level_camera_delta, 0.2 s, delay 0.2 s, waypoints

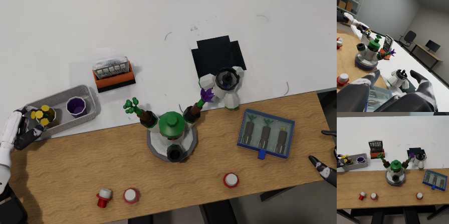R 322 785 209, -88 5 47, 38 -50 78, 53, tips 1 86 170, 0 154 180, -12 94 122, -29 102 125, -46 105 121. L -323 920 328, 79 43 44, -36 -26 90, 13, tips -2 110 156, -2 151 161, 11 110 106, 31 106 108, 49 108 108. Camera 1005, 0 94 35, 100 0 0

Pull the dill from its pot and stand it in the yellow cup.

R499505499503500494528t500496501i500506499 L498500499500499500519t500500500i500500500r500500500
